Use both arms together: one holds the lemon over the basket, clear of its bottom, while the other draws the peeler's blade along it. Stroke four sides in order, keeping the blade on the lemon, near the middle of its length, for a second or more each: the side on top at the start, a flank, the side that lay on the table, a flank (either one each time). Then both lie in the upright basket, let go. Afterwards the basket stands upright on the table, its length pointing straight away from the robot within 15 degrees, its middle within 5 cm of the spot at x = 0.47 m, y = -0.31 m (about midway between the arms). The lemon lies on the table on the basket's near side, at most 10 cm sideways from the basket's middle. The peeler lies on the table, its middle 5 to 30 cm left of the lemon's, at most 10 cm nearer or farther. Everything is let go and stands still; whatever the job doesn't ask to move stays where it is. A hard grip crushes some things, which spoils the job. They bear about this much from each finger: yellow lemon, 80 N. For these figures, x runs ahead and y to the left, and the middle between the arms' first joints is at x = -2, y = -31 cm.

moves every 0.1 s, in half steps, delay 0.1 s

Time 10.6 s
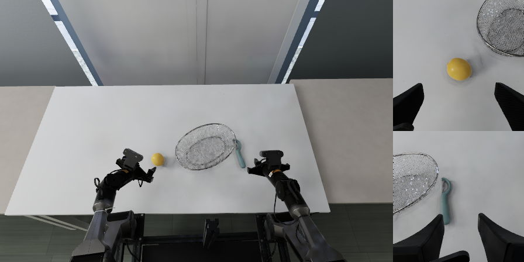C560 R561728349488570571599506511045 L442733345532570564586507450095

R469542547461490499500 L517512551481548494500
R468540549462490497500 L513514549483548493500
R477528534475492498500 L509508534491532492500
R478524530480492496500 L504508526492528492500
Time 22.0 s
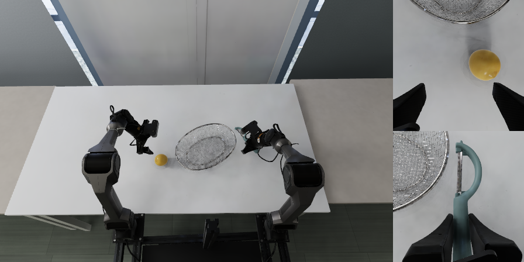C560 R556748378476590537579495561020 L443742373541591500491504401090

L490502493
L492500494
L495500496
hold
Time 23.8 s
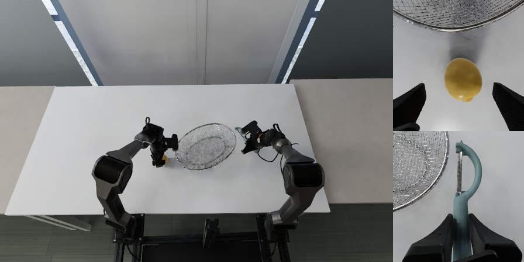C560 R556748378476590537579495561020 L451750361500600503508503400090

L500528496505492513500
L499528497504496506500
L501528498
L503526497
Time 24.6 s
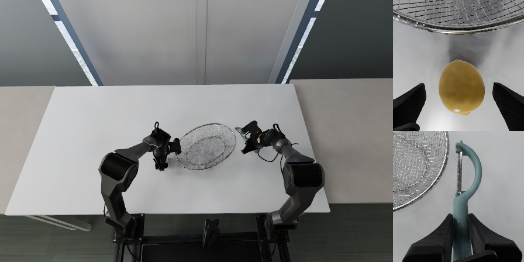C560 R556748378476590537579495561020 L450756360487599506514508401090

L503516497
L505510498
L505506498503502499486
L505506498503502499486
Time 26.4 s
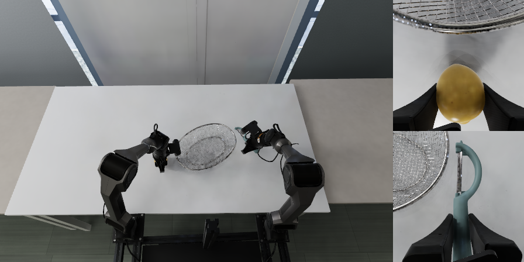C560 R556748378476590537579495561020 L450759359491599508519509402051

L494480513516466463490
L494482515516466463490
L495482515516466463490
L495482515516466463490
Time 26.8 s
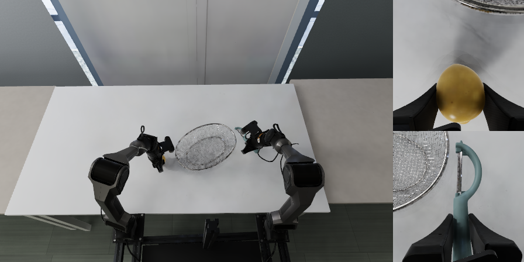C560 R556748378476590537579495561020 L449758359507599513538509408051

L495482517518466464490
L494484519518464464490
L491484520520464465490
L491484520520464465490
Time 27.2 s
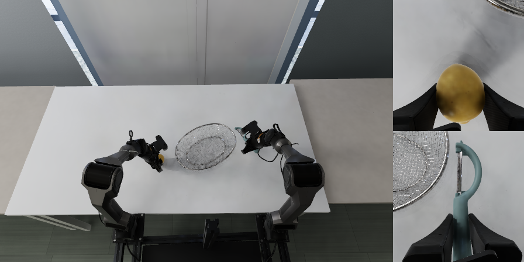C560 R556748378476590537579495561020 L448759359522595521557505418051

L491484520520466465490
L490486522519466467490
L490486522519468467490
L490490522516472472490
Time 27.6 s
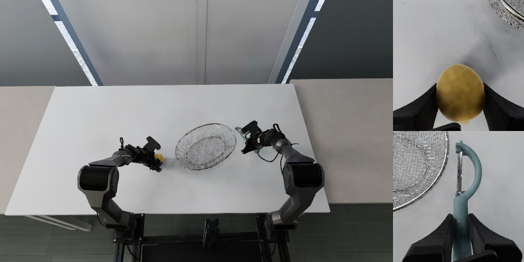C560 R556748378476590537579495561020 L448760359534588533572498430051

L491494520516476479490
L495496517512482483490
L494502513507488490490
L497504512505494493490
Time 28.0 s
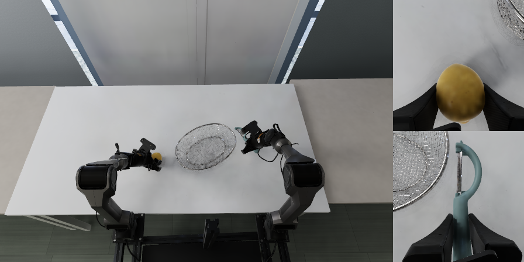C560 R556748378476590537579495561020 L447761361538582543579495439051

L500500509504496495490
L499498506
L499496506
L499496506
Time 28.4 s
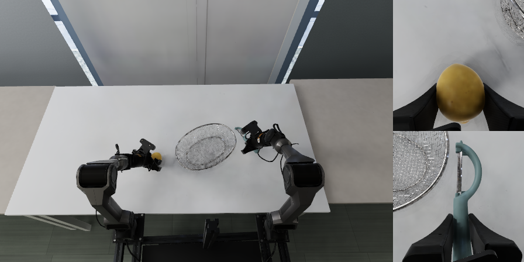C560 R556748378476590537579495561020 L447761362538581544580495440051

L499496506
L499496506
L499496506
L500498504
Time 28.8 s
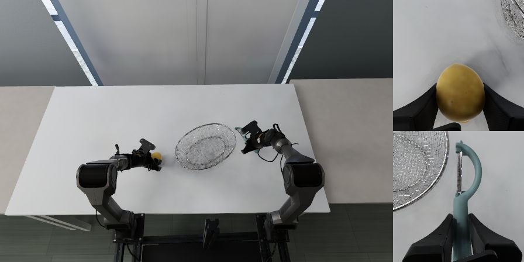C560 R556748378476590537579495561020 L447761362539581545580494441051

L500498504
hold
hold
L501498503501500498532
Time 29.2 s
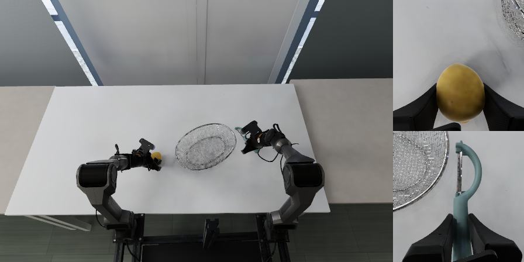C560 R556748378476590537579495561020 L447761362539581545581494441051

L501498503501502498532
L501498503500502500525
L504496502500502500505
hold
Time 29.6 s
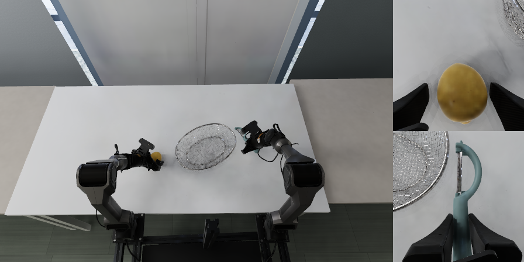C560 R556748378476590537579495561020 L447761362539580545581494442081

hold
hold
L499492497
L496484494
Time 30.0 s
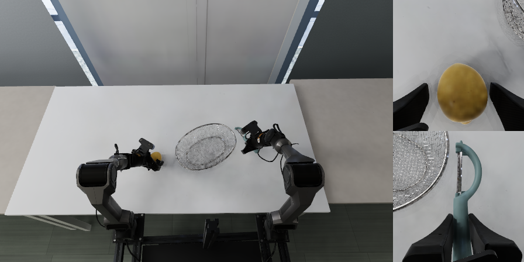C560 R556748378476590537579495561020 L447761362539581545581494441082

L492472492
L489462491
L487454490503502499500
L489448491504504502500
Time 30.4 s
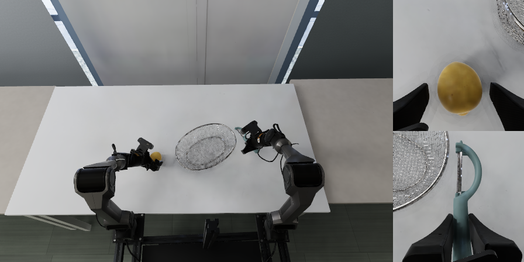C560 R556748378476590537579495561020 L446758361540581544580493440082

L494452493506518507500
L497460497506532511500
L500472500507540514500
L500478500506542516500
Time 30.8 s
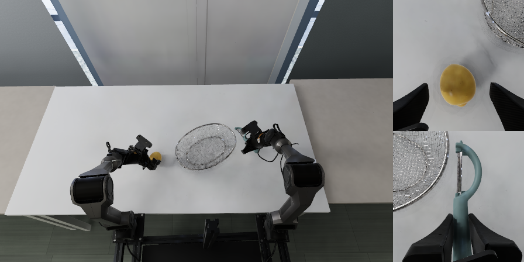C560 R556748378476590537579495561020 L445751360542581541572497431082

L499484502505542518500
L499490502505544519500
L499494502503544519500
L498500499503544519500
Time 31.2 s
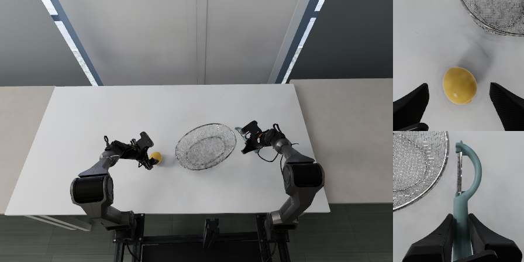C560 R556748378476590537579495561020 L444748361544583533554505416082

L501500498501546518506
L501500498501548518506
L501500498501548518506
L501500498501546518500
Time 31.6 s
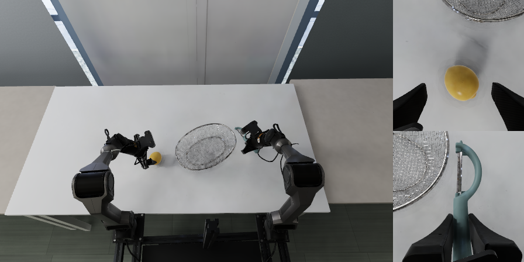C560 R556748378476590537579495561020 L443747362543587523531510405087

L501498498501546518500
L500498500498546519500
L500496500498546519506
L500496500498546519506
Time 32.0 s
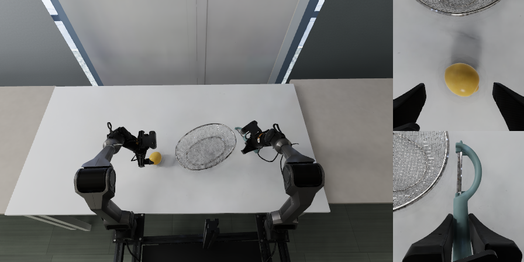C560 R556748378476590537579495561020 L442746363539591513505512401091

L500494500498546519505
L499494502498546519500
L500488504498546519500
L499484506498546519500
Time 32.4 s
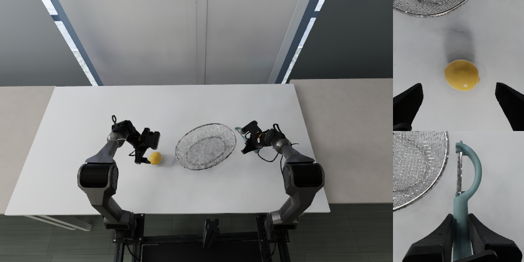C560 R556748378476590537579495561020 L441744364531595503479510403097

L499482508499544517500
L499482508500540515500
L500488504500526511500
L502496501500514504500
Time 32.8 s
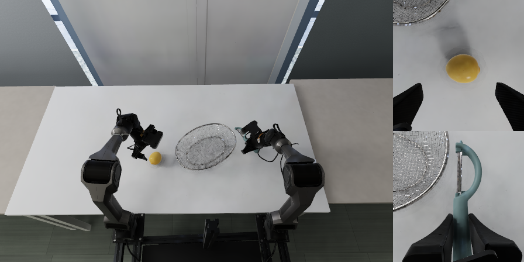C560 R556748378476590537579495561020 L441740366523597497459507409097

L503502499499506502500
L503504499
L503504499
L503504499
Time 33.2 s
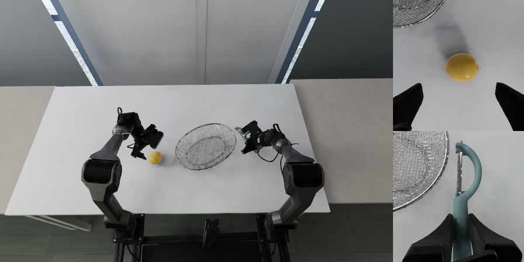C560 R556748378476590537579495561020 L440739367521598496455506411097

hold
hold
hold
hold
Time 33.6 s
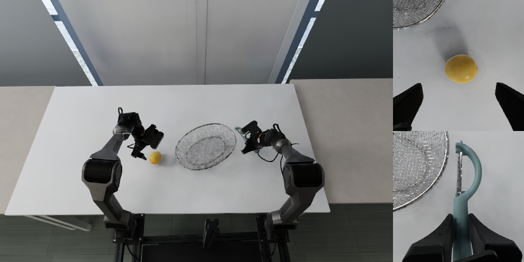C560 R556748378476590537579495561020 L441740367521598495453506412097

hold
R499490502 L503514499
R497478501 L505528498499502502500
R497458501 L507550494
R498446499 L508566491497502501500
R499460497 L505550493
R500472496 L506546496
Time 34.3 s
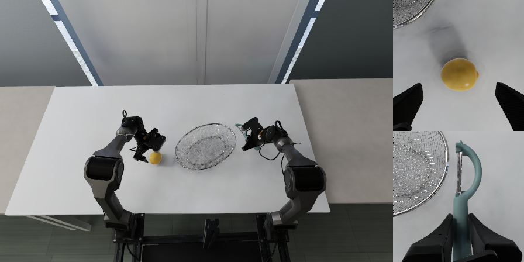C560 R556741379476589538579495561020 L442747365520598494452504412097

R502480496 L508544497
R502482496 L509546495498500499500
R502488496 L508532497
R503492497 L508526497
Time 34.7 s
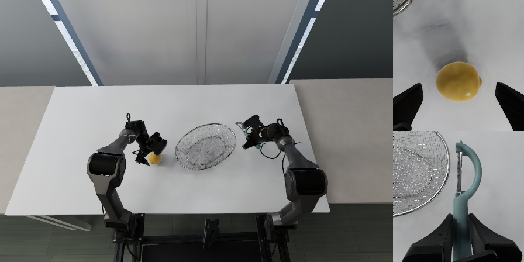C560 R556737379476589538579495561020 L442754365519598493450503413097

R503492497 L508524497
R503492499 L508524497
R503492499 L508524497
R503496499 L506518496
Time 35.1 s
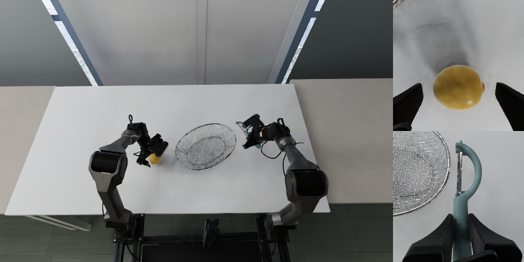C560 R556736379476589538579496561020 L443758365519598492450503413097

R503496499 L506516496
R503496499 L506518496
R503496499 L506516496
R503496499 L505512498501496498495
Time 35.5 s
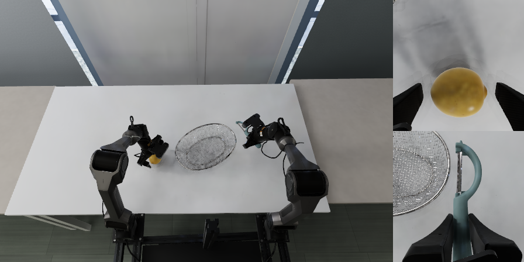C560 R556735379476589538579496561020 L443760365519598492450503413097

L505506498501496498495
L505504498501496498488
L503504497499496497490
L504504495499498497484
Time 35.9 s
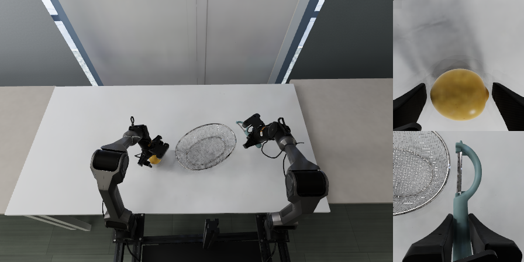C560 R556735379476590538579496561020 L443761365519598493450503413088

L503504497499498497488
L501502498501498498460
L500502500500498500460
L499502497500500500460
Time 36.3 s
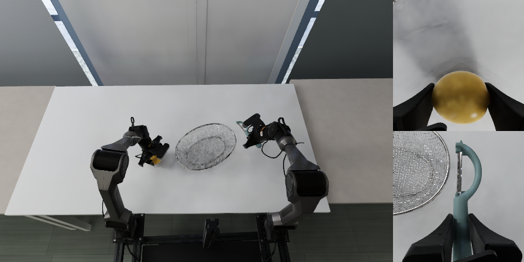C560 R556735379476590537579495561020 L444761365520598493451504413064

L499500497500500500460
L499500497500500500460
L499500497498500499460
hold
